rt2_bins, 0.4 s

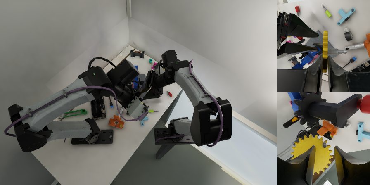R 163 -40 145, 5 70 -71, -25 -68 -69, 37. L 117 2 199, 4 -51 -86, -64 65 -41, 9. Camera -192 -8 837, 47 -2 -88, -2 -100 1

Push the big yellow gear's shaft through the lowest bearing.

0 127 131 125 128 128 128 144 128 128 128 128 128 128 255
